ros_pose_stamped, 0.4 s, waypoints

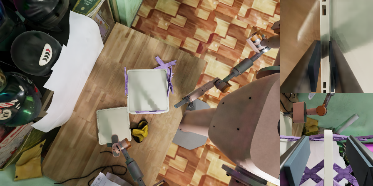R 235 -4 346, 54 84 0, 0 0 100, 40. L 504 415 41, 16 9 -98, 54 -84 1, 9. Camera 406 157 1360, 7 -13 -99, -90 -43 -1
right_pose: {position: {x: 0.2350, y: -0.0044, z: 0.3458}, orientation: {x: 0.199, y: 0.677, z: 0.680, w: 0.199}}
right_gripper: {position: 0.0400}
left_pose: {position: {x: 0.5042, y: 0.4151, z: 0.0414}, orientation: {x: -0.956, y: -0.278, z: -0.087, w: 0.020}}
left_gripper: {position: 0.0092}

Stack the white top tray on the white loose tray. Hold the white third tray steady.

right_pose: {position: {x: 0.2364, y: -0.0031, z: 0.3443}, orientation: {x: 0.201, y: 0.677, z: 0.679, w: 0.200}}
right_gripper: {position: 0.0402}
left_pose: {position: {x: 0.5049, y: 0.4147, z: 0.0419}, orientation: {x: -0.956, y: -0.278, z: -0.088, w: 0.019}}
left_gripper: {position: 0.0217}
